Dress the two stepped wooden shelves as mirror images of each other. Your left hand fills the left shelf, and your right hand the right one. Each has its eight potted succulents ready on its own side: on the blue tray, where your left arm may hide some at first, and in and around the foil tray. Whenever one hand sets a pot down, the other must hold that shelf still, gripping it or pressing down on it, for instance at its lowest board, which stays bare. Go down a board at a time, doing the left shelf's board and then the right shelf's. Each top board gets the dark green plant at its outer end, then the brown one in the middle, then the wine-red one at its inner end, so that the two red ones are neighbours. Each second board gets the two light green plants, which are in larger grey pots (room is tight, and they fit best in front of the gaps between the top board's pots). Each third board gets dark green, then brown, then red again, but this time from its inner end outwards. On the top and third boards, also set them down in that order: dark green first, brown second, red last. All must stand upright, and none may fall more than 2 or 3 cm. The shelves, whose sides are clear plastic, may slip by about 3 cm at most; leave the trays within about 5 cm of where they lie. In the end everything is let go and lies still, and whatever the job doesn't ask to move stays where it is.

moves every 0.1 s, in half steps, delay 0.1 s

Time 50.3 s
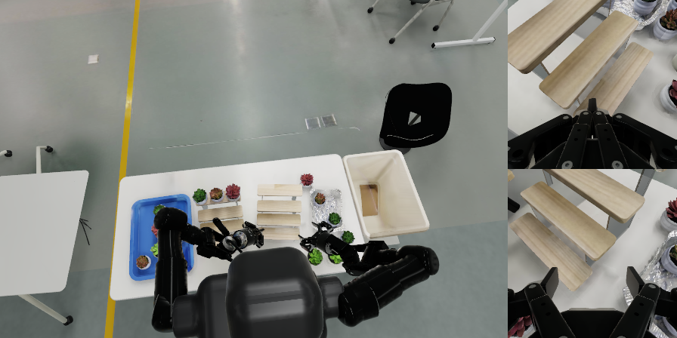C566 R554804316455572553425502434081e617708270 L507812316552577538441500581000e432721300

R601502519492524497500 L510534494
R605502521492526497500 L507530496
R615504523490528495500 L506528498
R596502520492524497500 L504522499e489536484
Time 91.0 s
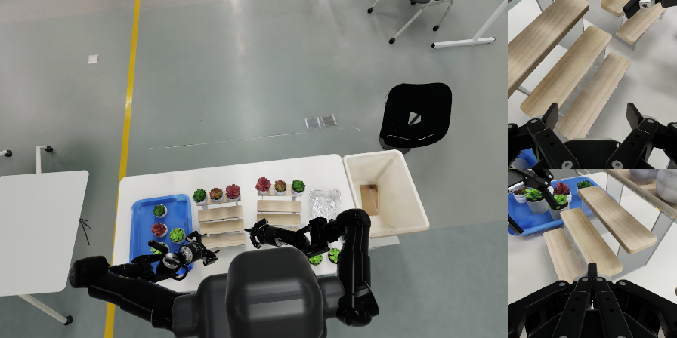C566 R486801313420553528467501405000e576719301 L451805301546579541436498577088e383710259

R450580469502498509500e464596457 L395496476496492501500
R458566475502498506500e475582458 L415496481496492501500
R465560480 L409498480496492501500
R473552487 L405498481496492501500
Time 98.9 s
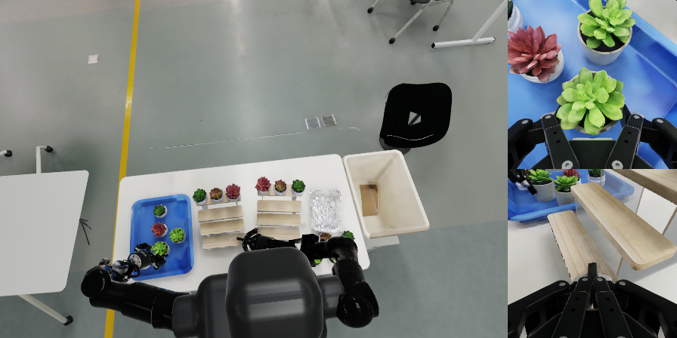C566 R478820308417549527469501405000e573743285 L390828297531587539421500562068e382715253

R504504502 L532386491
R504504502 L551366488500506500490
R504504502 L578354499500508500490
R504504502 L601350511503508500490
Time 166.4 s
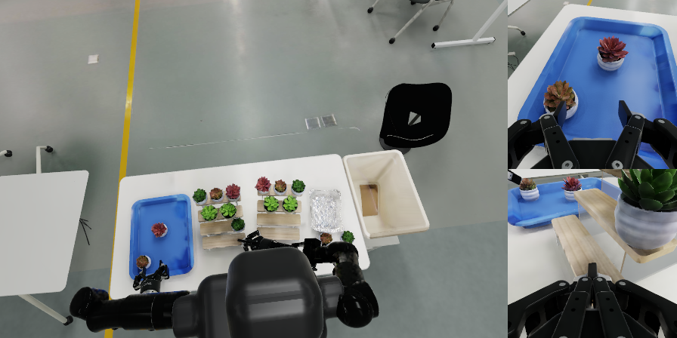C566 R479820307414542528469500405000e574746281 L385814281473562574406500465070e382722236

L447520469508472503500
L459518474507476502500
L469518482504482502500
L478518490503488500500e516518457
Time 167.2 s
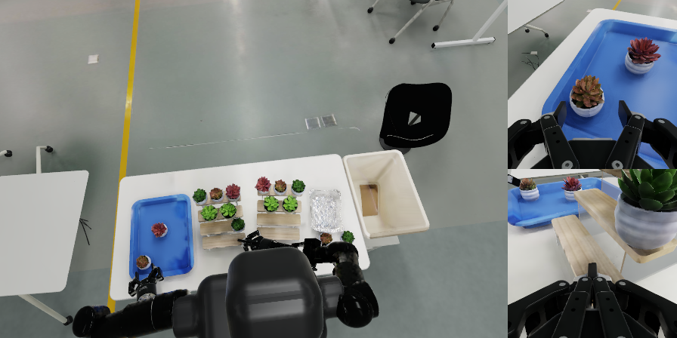C566 R479820307414542528469500405000e574746281 L376818278461557572412499452070e385726226

L494516502e515514469
L497512500e514510470
L500510500
L503506497
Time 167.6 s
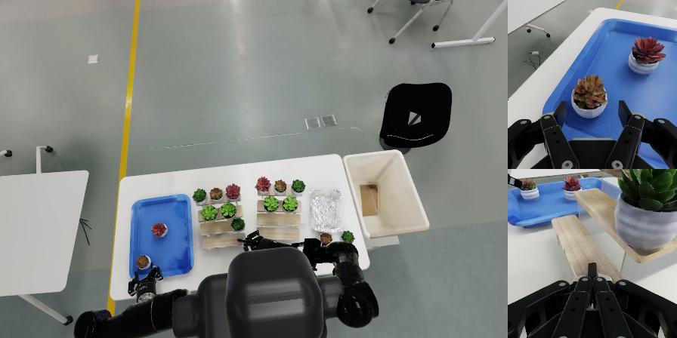C566 R479820307414542528469500405000e574746281 L375819278460557572412499452070e386728223

L504506499
L504506499
L504504499
L504504499
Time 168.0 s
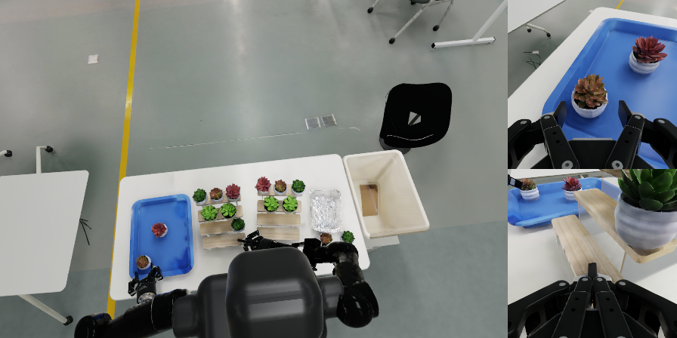C566 R479820307414542528469500405000e574746281 L375820278460557571413500451070e387728222

hold
hold
hold
hold
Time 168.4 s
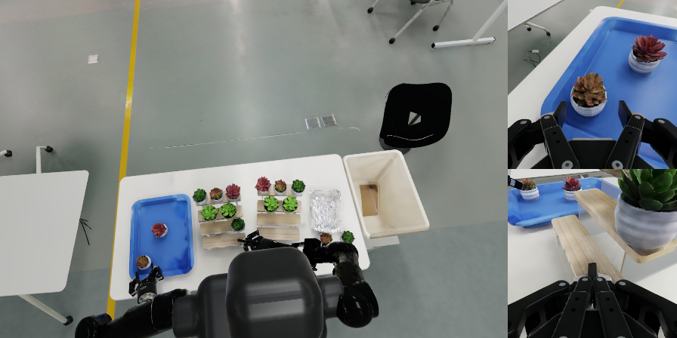C566 R479820307414542528469500405000e574746281 L376820278460558571413500451070e387728221

hold
hold
L498498501
L497498500
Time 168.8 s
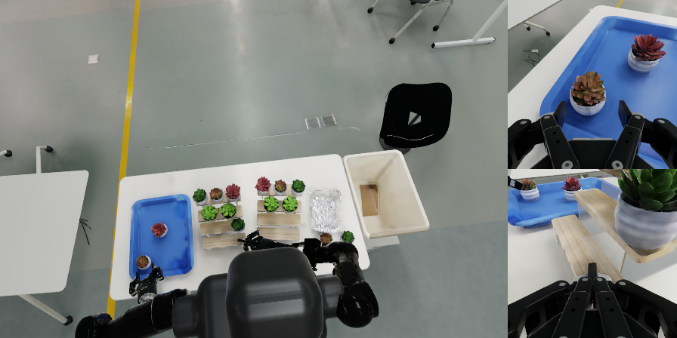C566 R479820307414542528469500405000e574746281 L376820278460558571413500451070e387728221

L497498500
L497498500
L488510508
L479522515
L473536523
L472546532e523542496
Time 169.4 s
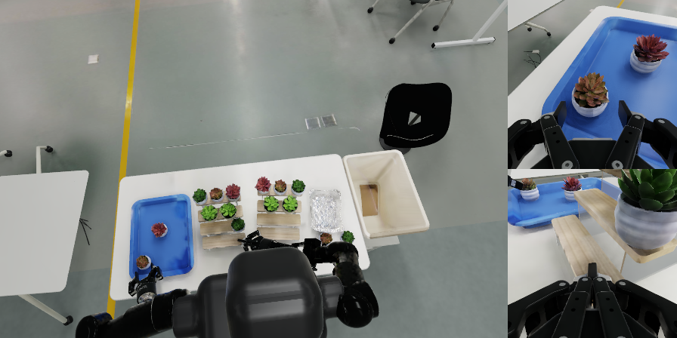C566 R479820307414542528469500405000e574746281 L374822279460557571413500451070e388730222

L478546532e526544493
L480544533
L484538524
L487532519
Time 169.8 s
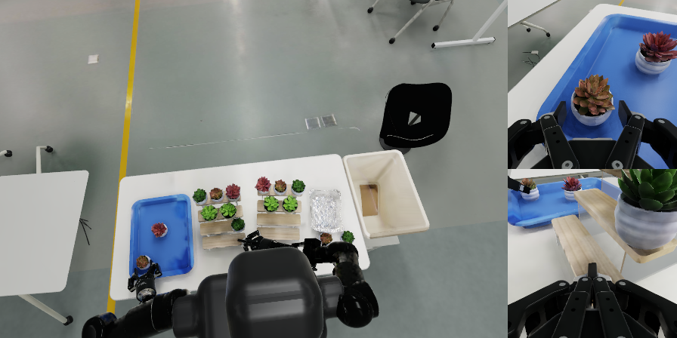C566 R479820307414542528469500405000e574746281 L371826282460557572413500451070e390733222

L492526518
L495520515
L498516510e513518494
L501512507e512514492
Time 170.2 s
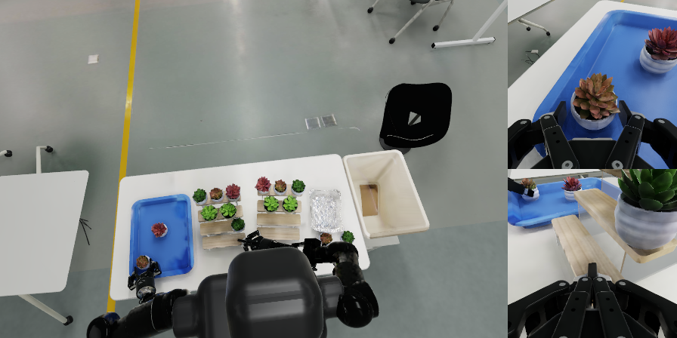C566 R479820307414542528469500405000e574746281 L370828284460557571413500451070e391736222

L501508504500500500485
L503508500500500500485
L504506499500500500491
L504506499
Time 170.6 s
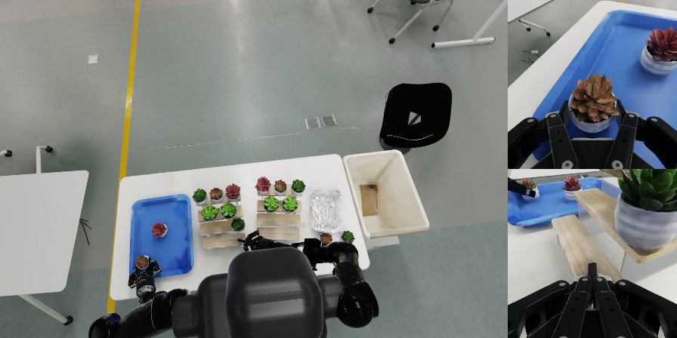C566 R479820307414542528469500405000e574746281 L369829285459557572413500451060e392737221

L505506496
L505506496
L507490496497502500489
L507474496
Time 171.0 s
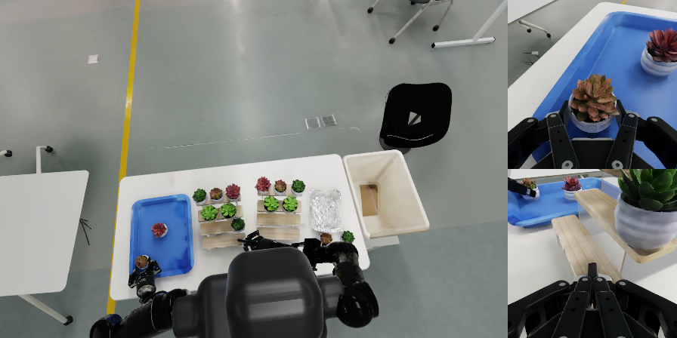C566 R479820307414542528469500405000e574746281 L369829286459556572413500451060e392737221

L524454500496506498490
L536436506497512500490
L559430513500520500490
L581432518500526500490e477446488
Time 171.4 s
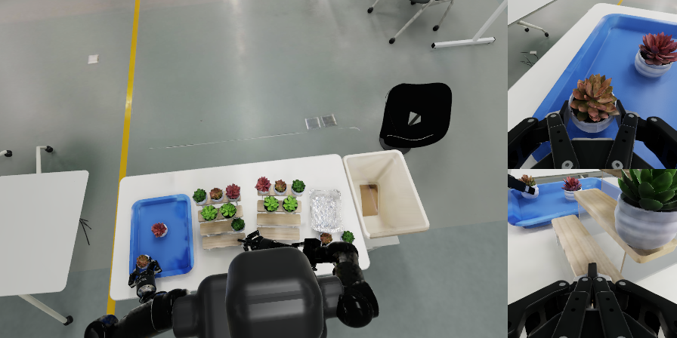C566 R479820307414542528469500405000e574746281 L372825286461557572412500453060e391734220

L587438518500528500490e483454486
L598440522500530500490
L603442525500532500490
L611444528500534500490
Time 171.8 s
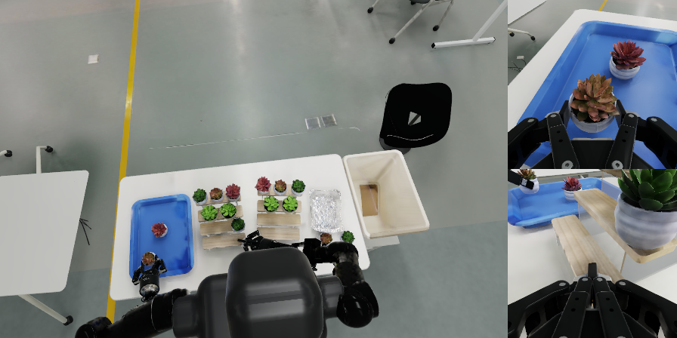C566 R479820307414542528469500405000e574746281 L383818288470558576407500464060e388728219

L589454521500528500490
L593456523500528500490
L599458520500530500490e498484489
L607456524500532500490e500488487
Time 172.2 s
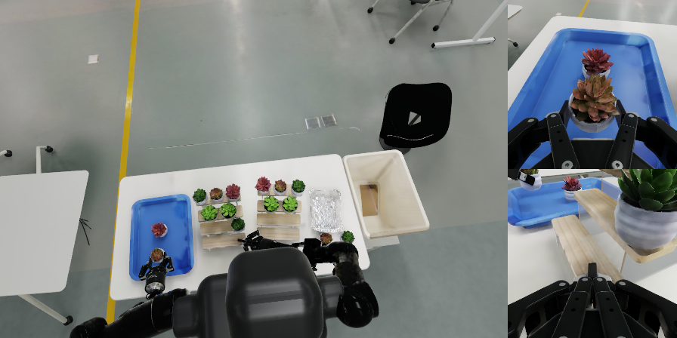C566 R479820307414542528469500405000e574746281 L394813291479558579403500475060e387726219

L588464520500526500490
L590462523501526502490
L596462523501528502490
L607460527501532502490
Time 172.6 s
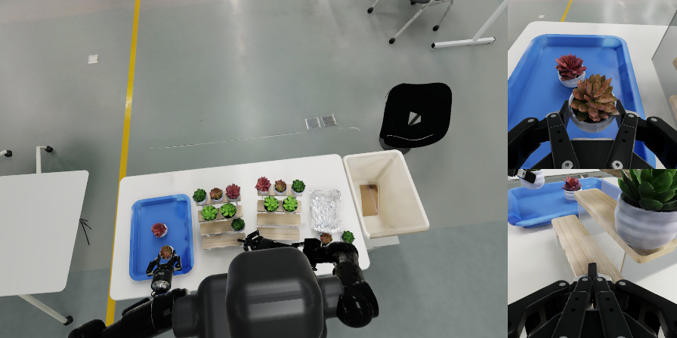C566 R479820307414542528469500405000e574746281 L403810293487558581401500484060e387725218

L588468522500526500490e507502486
L595468524500526500490e510508484
L599466526500528500490
L611466528502530499490
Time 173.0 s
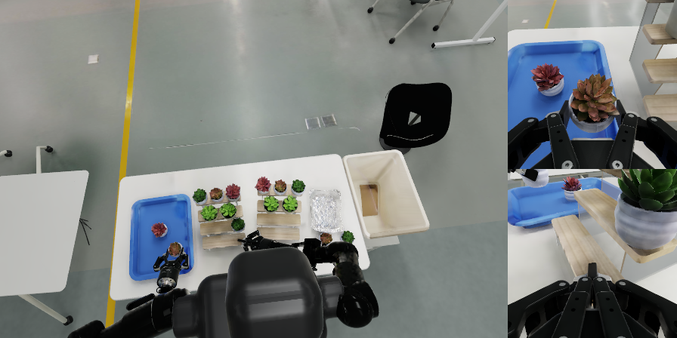C566 R479820307414542528469500405000e574746281 L413806296495558582400499495060e388725217

L592470524502524499490
L596472526502526499490e517524486
L600470530502526499490e521532487
L612470533502528499490
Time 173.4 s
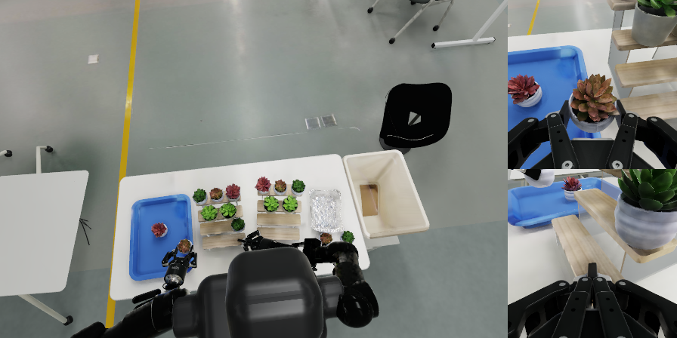C566 R479820307414542528469500405000e574746281 L424804299504558582400499505060e389727216

L593476526499524498490
L598476529500524500490
L602476533502524499490e533552495
L613476537502524499490e540562497
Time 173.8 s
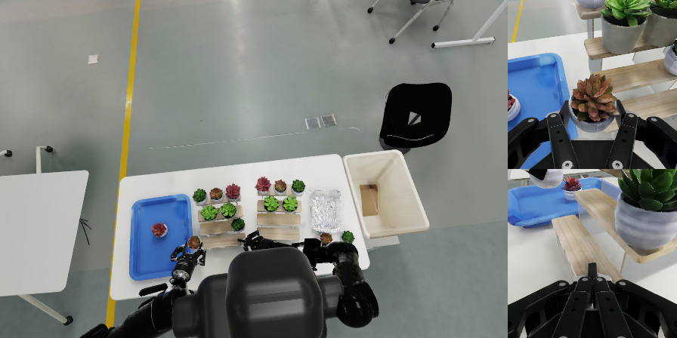C566 R479820307414542528469500405000e574746281 L436801303512558580401499516060e392732215

L594480530502520499490
L598482534502518499490
L597486536502518499490
L595488537502516499490e553568507
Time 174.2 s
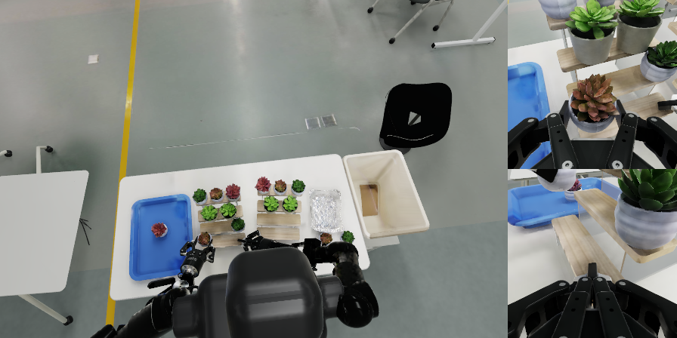C566 R479820307414542528469500405000e574746281 L446800306518558579403499523060e396738215

L585490532500514497490e555562503
L577494531500512497490
L563498533502510499490
L554502530502508499490
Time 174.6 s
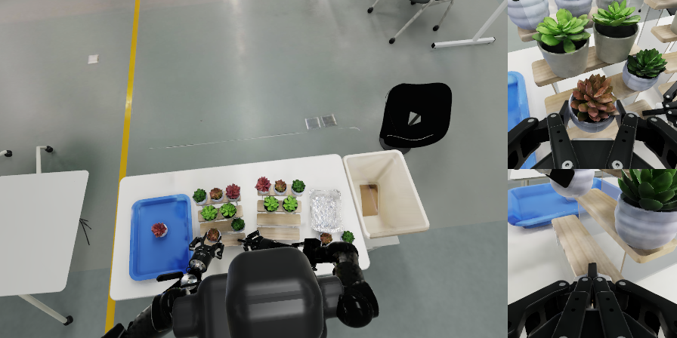C566 R479820307414542528469500405000e574746281 L456800310523558578404499528060e402745216

L543504526502506499490e542540506
L537504521e538532502
L527506519
L520506517
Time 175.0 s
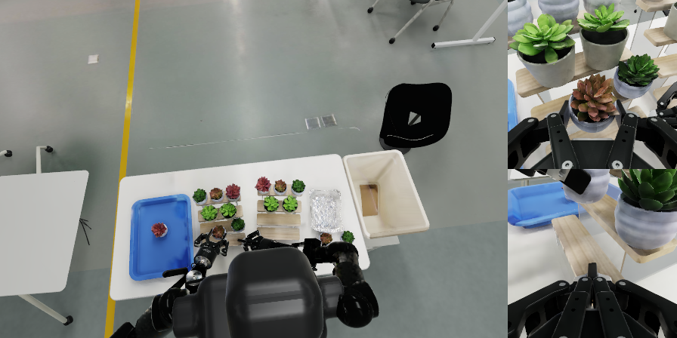C566 R479820307414542528469500405000e574746281 L460800313524558578405499530060e405749217

L513508515
L511508516
L509508516e518514503
L507506515e517512501
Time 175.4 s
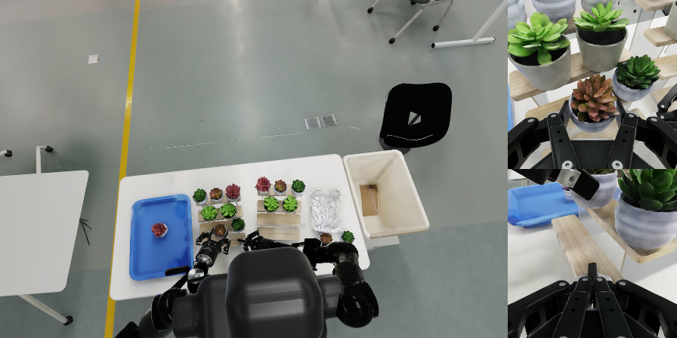C566 R479820307414542528469500405000e574746281 L461802314524558578405499530060e408752217

L506504510
L505502506
L505500503
L506500500
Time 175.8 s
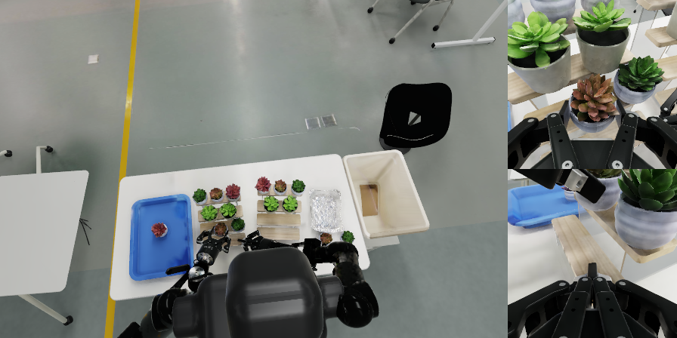C566 R479820307414542528469500405000e574746281 L461803316524558578405499530060e410753217

L506498500
L504498499
L504498499
hold
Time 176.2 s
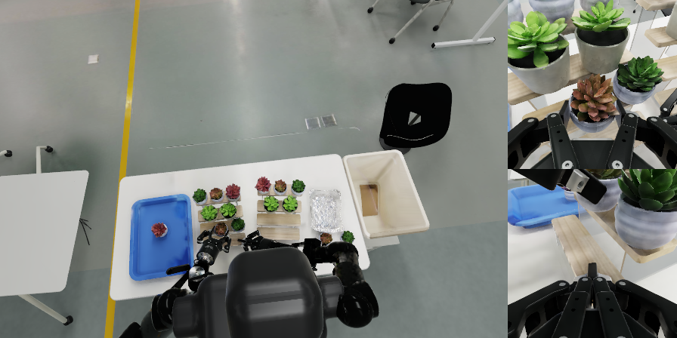C566 R479820307414542528469500405000e574746281 L462803316525557578405499531060e410753217

hold
L501502507
L500506516500502500490
L498510520
L497512521
L497510518
L496508514
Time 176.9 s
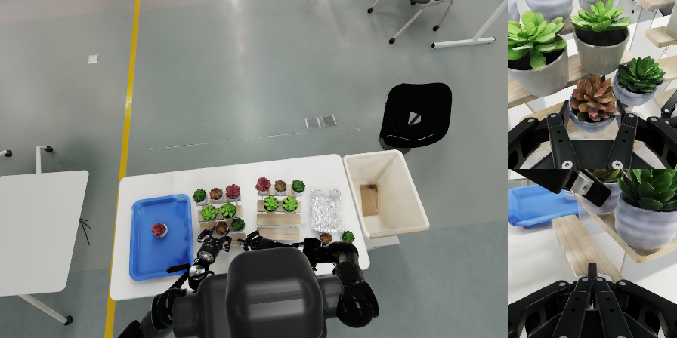C566 R479820307414542528469500405000e574746281 L462804317526558578405499532060e410754219

L498506510
L498504507
L497502505500500500514
L498502504500500500509
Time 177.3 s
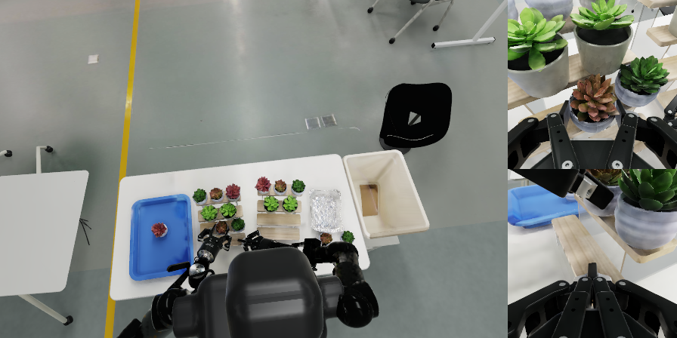C566 R479820307414542528469500405000e574746281 L462804318526558578405499532062e410754220

L497500503500500500506
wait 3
L495488491
L492478481
L483464467
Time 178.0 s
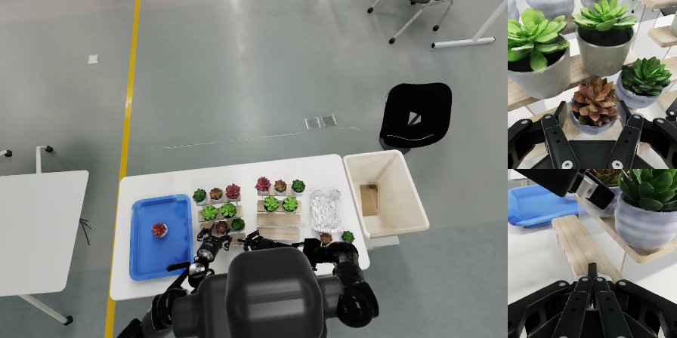C566 R479820307414542528469500405000e574746281 L461804319526557578405500532069e410754220

L475454456497502500500
L453456451496504501520
L433460447493506504520
L411474452488508505513
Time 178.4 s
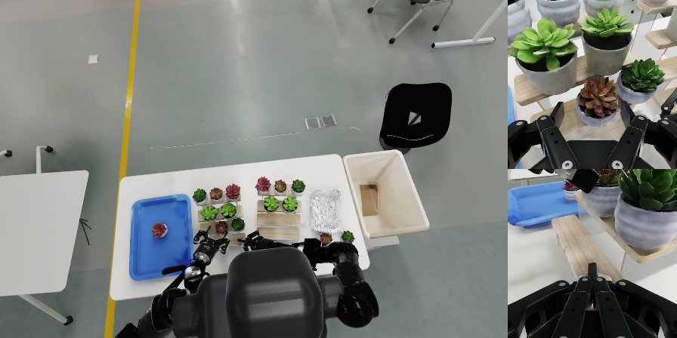C566 R479820307414542528469500405000e574746281 L458800315526558577405500532081e406750216

L398486458485510505500
L393494468484510506500
L387502476481510506500
L384508484480508507500
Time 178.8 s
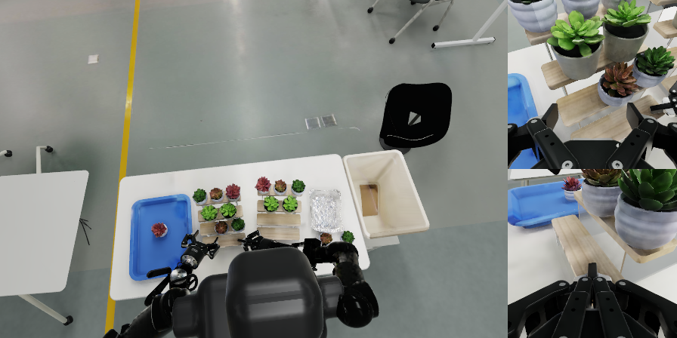C566 R479820307414542528469500405000e574746281 L447798310527562573406499535088e398740214

L380514489478508508500
L377520495475506511500
L374524500474504512500
L374524503474504512500
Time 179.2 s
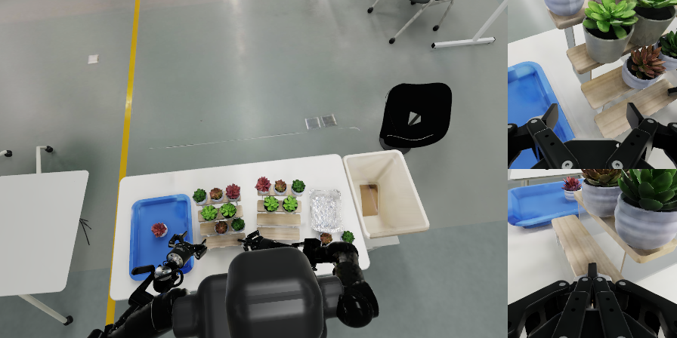C566 R479820307414542528469500405000e574746281 L434800309527569567407500538088e391731215

L372526507472502513500
L372528510471502512500
L372528510471502512500
L371530513471502512500
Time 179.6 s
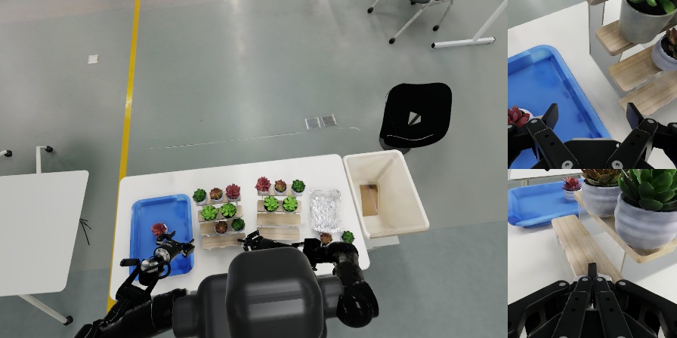C566 R479820307414542528469500405000e574746281 L420804309525577559408500539088e387726220

L370530514469500513500
L373532514469500513500
L374536513469500513500e479482571
L374536513469500513500e483486575
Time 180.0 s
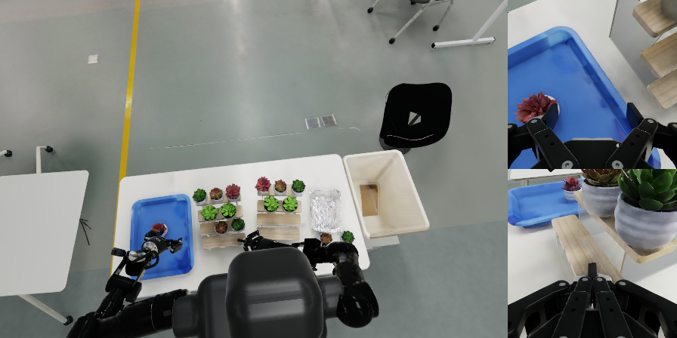C566 R479820307414542528469500405000e574746281 L406807311521584549408500540088e384723226

L381536512472500513500
L401528511475500511500
L414528510478500511500
L428528509481500508500
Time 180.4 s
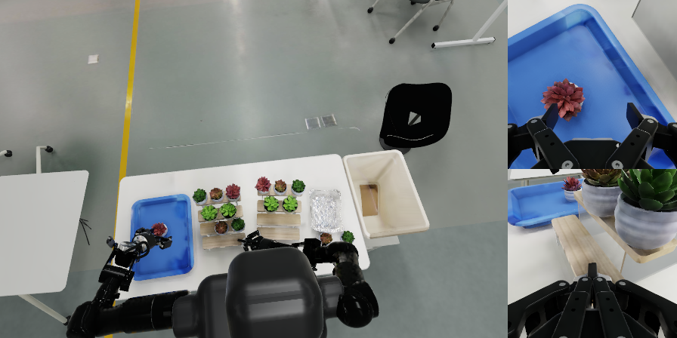C566 R479820307414542528469500405000e574746281 L394811313518590540408500540088e383723233

L440528510484500509500e499500554
L454528508487500506500e499498551
L463524506488500505500
L474524507493500504500
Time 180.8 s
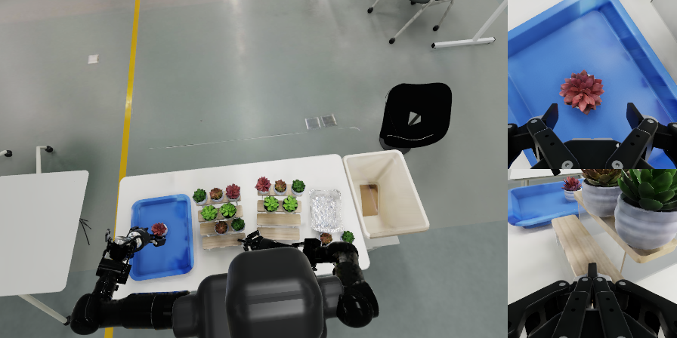C566 R479820307414542528469500405000e574746281 L386814314514593534408499540088e382723239

L484522506494500502500
L492522507
L497522505
L498522504e501500526
